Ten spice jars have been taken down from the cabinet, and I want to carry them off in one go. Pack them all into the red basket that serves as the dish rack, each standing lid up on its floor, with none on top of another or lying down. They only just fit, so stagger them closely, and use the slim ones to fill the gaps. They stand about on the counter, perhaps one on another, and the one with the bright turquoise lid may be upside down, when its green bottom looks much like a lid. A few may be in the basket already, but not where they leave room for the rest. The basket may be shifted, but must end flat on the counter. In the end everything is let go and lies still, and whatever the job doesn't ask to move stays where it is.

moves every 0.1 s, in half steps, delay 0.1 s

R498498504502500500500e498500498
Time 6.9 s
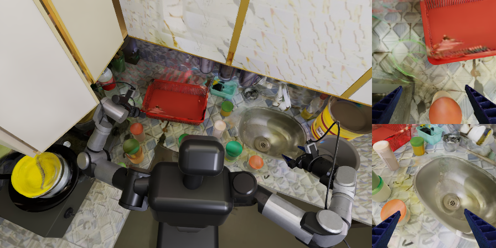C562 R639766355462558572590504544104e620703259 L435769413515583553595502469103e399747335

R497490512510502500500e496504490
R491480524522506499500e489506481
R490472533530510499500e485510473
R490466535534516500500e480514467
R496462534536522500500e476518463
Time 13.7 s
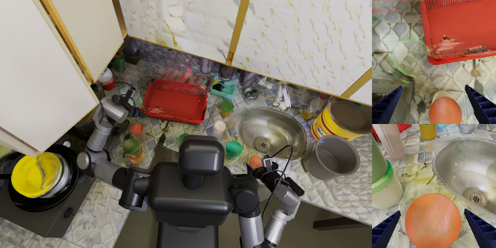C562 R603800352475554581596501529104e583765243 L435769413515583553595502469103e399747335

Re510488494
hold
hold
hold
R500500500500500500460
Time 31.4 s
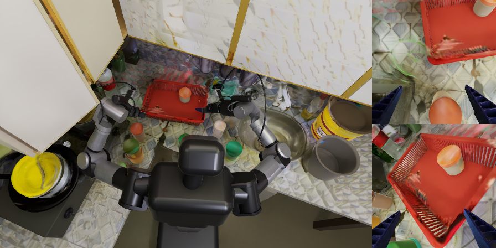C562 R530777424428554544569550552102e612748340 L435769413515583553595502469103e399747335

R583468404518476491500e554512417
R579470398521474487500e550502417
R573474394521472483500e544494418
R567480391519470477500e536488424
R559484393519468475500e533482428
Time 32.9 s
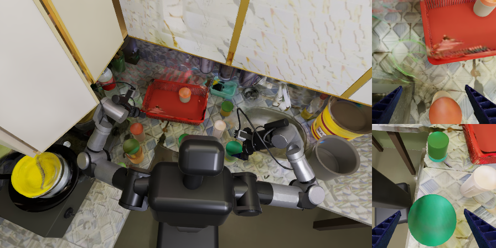C562 R566768360437577515523499597102e632740298 L435769413515583553595502469103e399747335

hold
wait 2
R500506498
R500514500
R500516502
R500514500
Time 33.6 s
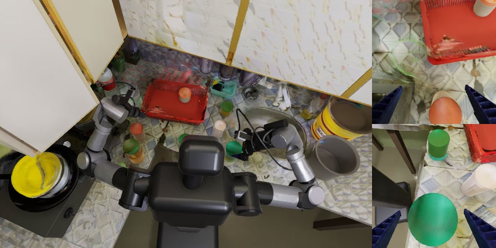C562 R566770360438577515523500597102e632740297 L435769413515583553595502469103e399747335

R500512500
R500512500e502492492
R500510502e502492492
R500510498
R500508500
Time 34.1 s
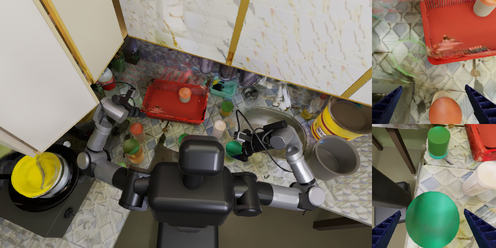C562 R566773360438577515523500597102e632740295 L435769413515583553595502469103e399747335

R498508500
R498508502
R500510500
R500510500
R500508500
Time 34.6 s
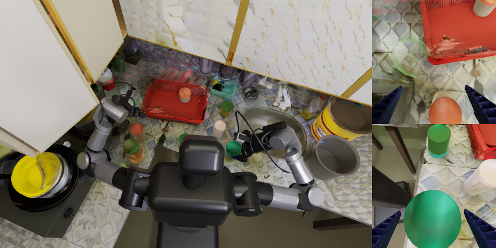C562 R566775360438577515523500597102e632741295 L435769413515583553595502469103e399747335

R500508502
R498508502
R498508500
R500508500
R500506500
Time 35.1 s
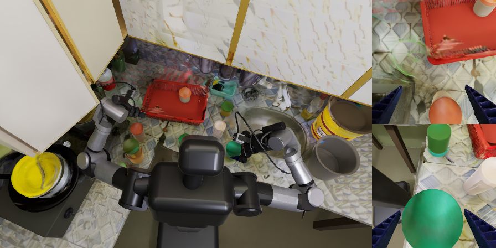C562 R566777360438577515523500597102e632742294 L435769413515583553595502469103e399747335

hold
hold
hold
R500500502500500500460
R500500502500500500460
R500500502500500500460
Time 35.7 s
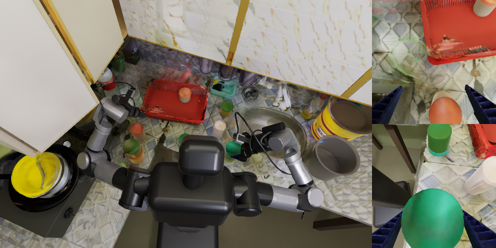C562 R566777360438577515523500597087e632742294 L435769413515583553595502469103e399747335

R500500500500500500460
R500500500500500500460
R500498502500500500460
R500486502
R500476502
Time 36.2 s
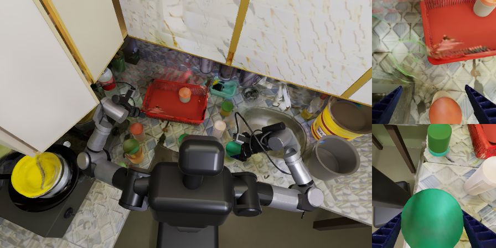C562 R566777360438577514523500597087e632742295 L435769413515583553595502469103e399747335

R500470502
R500474502
R492480506
R482482509504500498490
R476486507
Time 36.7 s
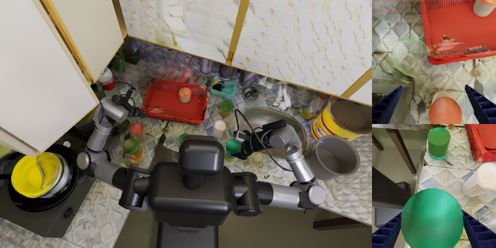C562 R564771361438577515523499597087e633738297 L435769413515583553595502469103e399747335

R474490505504498496490
R476492505504498496490
R480494505
R482494505504498498490
R484494505
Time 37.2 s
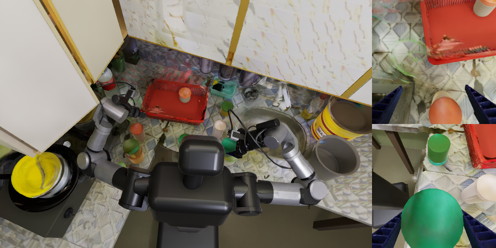C562 R558769362440578516522496598087e633734301 L435769413515583553595502469103e399747335

R484494505
R490496504502500498490
R490496500504498496490
R490496500
R490496500504498498490
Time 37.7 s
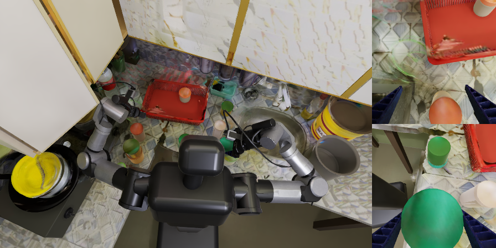C562 R555769362441579517520494598087e633732303 L435769413515583553595502469103e399747335

R490496500
R490496500502500498490
R492496500
R492496500504498498490
R492496500
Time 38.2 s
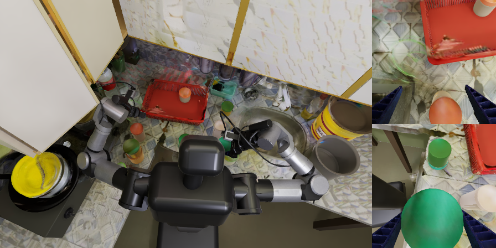C562 R553768362442579518519492598087e633729305 L435769413515583553595502469103e399747335

R494496500502500498490
R494498500502500496490
R492498500
R494496502
R496498502506500494490
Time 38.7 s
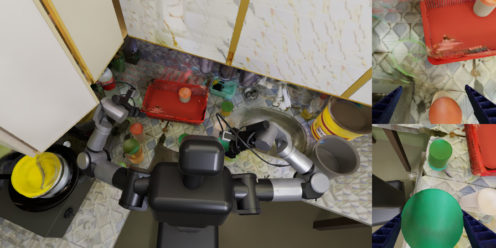C562 R551768362443580519519491598087e633727306 L435769413515583553595502469103e399747335

R494498500508500490490
R492498496508500490490
R496498500508500492490
hold
hold
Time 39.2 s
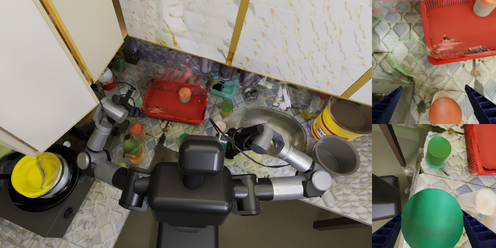C562 R550768361449583523518484597087e633723307 L435769413515583553595502469103e399747335

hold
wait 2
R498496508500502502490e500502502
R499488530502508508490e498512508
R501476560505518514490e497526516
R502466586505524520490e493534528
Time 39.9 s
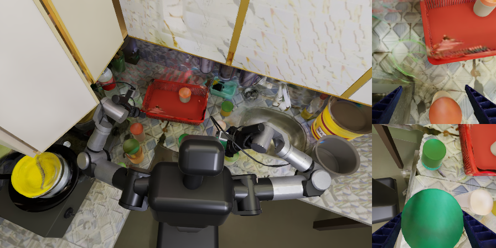C562 R550766366448581527523483596087e633724309 L435769413515583553595502469103e399747335

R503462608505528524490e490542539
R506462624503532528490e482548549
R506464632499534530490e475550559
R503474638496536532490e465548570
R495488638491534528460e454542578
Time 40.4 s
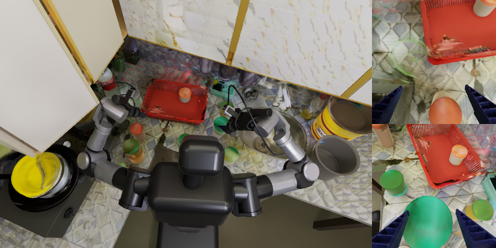C562 R552756401440565547556492582056e627735322 L435769413515583553595502469103e399747335

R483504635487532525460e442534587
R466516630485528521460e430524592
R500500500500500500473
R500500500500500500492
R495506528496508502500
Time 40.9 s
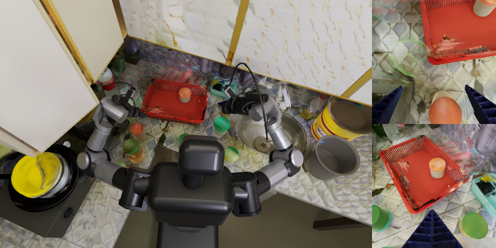C562 R550756421441560554569503572000e619741335 L435769413515583553595502469103e399747335

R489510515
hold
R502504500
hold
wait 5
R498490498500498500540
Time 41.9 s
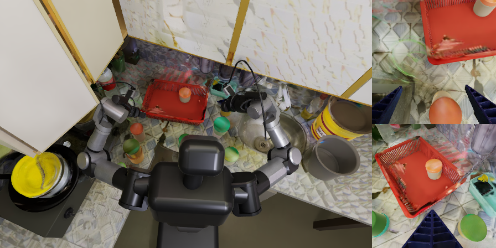C562 R548757423442561554570504571000e618741337 L435769413515583553595502469103e399747335

R498478498500500500540
R500468500500500502540
R502466502502500500540
R502474504502500500540
R500474502500500500540
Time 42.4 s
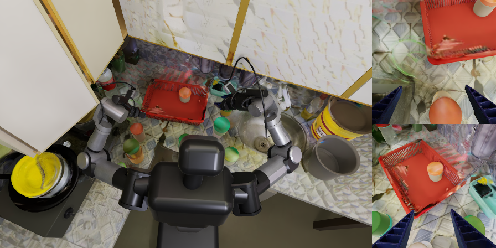C562 R548751422441560553569505572076e617738339 L435769413515583553595502469103e399747335

R502472500500502500527
R502468500502502500512
R502468500
R502472502
R502484502
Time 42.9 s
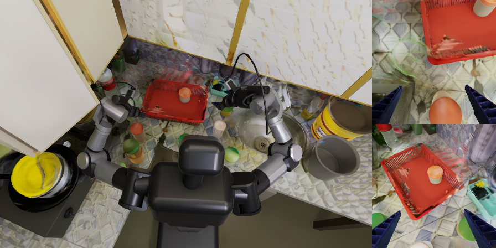C562 R548744422441560554570504572102e617735340 L435769413515583553595502469103e399747335

R502494500
hold
hold
hold
R498502502496502500500e496496504
R490514504488506499500e487492515
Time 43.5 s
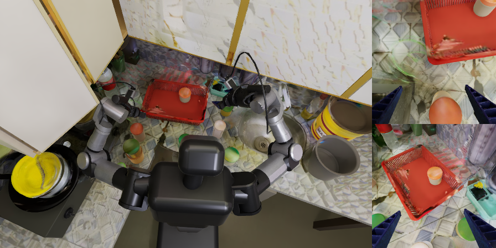C562 R548744423442561554570505571102e615733342 L435769413515583553595502469103e399747335

R478530509480514497500e475486529
R473542511472520493500e464478538
R473546513469526489500e454468544
R479544515471532483500e448462547
R485540515475536479500e444456545
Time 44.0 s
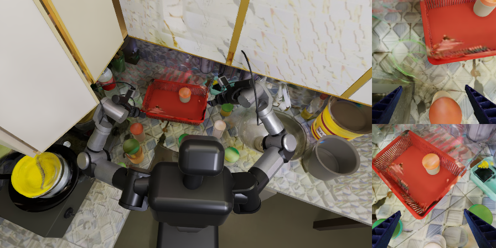C562 R543754425458577547585515550102e607727350 L435769413515583553595502469103e399747335

R497528516481540477500e442452539
R507516518487540477500e445452531
R513506517493536478500e451456522
R515498513497528482500e463466516
R510496509499516488500e476478509
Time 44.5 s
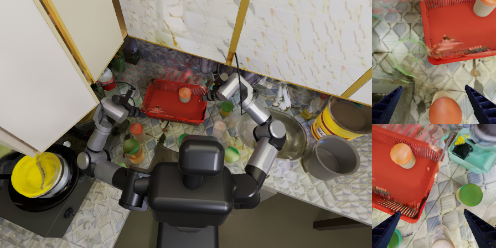C562 R544758429487588547598504519102e596717357 L435769413515583553595502469103e399747335

R504498506502506494500e490492502
hold
hold
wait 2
L514502499500502498500e502500504
L556506497498510492500e511502515
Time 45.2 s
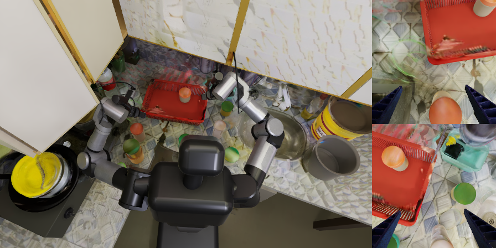C562 R545758430493588548599500514102e593715358 L435770413516583553595502469103e399748335

L612512489493520486500e522504533
L655514474489526483500e532502546
L682514453485532483500e543500554
L691514431483536485500e549496560
L684514409479538487500e553490557
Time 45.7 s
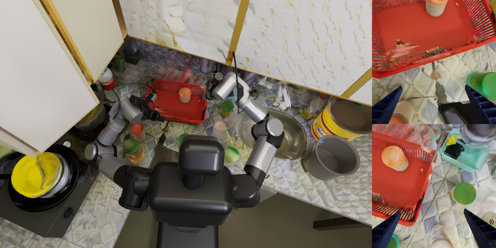C562 R545758430493588548599500514102e593715358 L470773406537584539586485451103e406748345

L663516394478538491500e553486555
L633516389480534497500e550482548
L601516395482528501500e546482540
L568514417486522503500e538484530
L538508448492514502500e523490519
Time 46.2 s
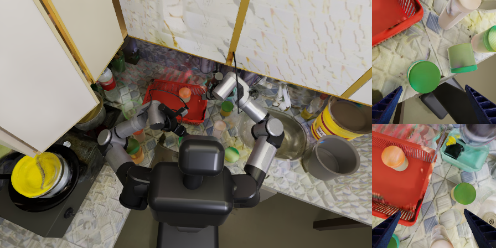C562 R545758430493588548599500514102e593715358 L506777379549587510568469434103e419744357

L513504479496504502500e510494508
L504500494
L500500498
hold
hold
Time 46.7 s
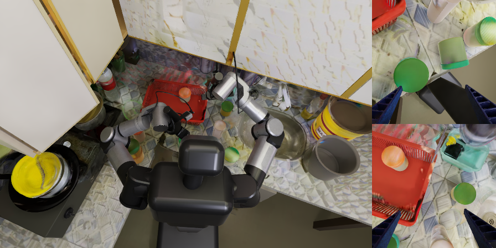C562 R545758430493588548599500514102e593715358 L509778375548587506566468432103e425742361

L518502497496500500500e516498509
L562510495490496504500e562490533
L610520489487492513500e617476554
L629534480489492525500e653456555
L617544478500490534500e664442538
L587544486510488534500e643444515
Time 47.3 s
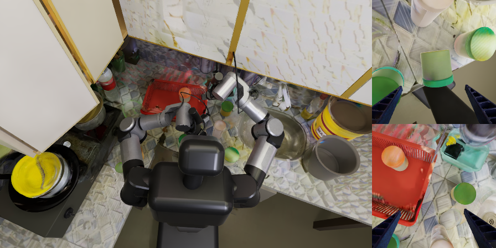C562 R545758430493588548599500514102e593715358 L532783371537593501574471439103e445738368

L548530496511492523500e590462502
L516512503506498510500e536484498
L502502504
hold
hold
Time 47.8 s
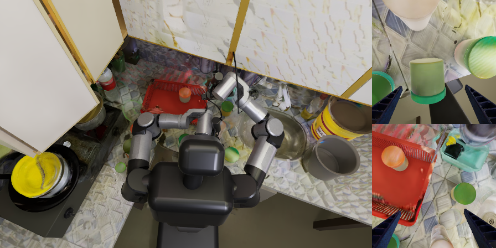C562 R545758430493588548599500514102e593715358 L541788370524597507580484442103e462731370

hold
L498514502
L498524502500498500500
L498530500500496500500
L500530500
L500530498e498502500
L500526500e498500500
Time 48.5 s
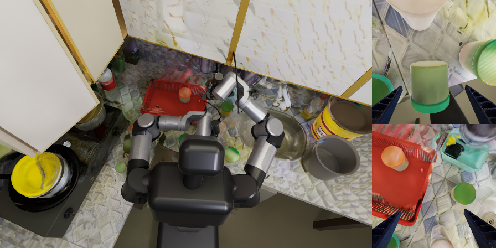C562 R545758430493588548599500514102e593715358 L541795370524597508581485443103e462734370

L498524502
L500522500
L500522498
L500520498
L500518498
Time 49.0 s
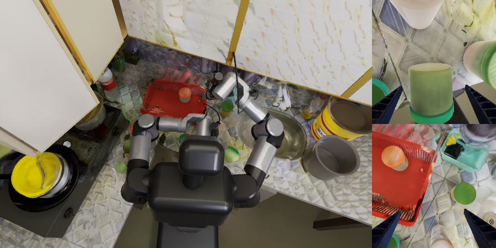C562 R545758430493588548599500514102e593715358 L540800371524597508581485443103e461735369

L500516498
L502514500
L502514500
L500512500
L500510498
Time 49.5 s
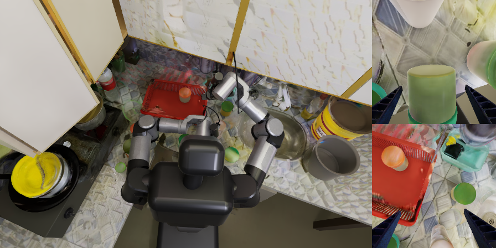C562 R545758430493588548599500514102e593715358 L540804371524597508581485443103e461737369

L500510498
L502510498
L502510498
L500510500
L500510500
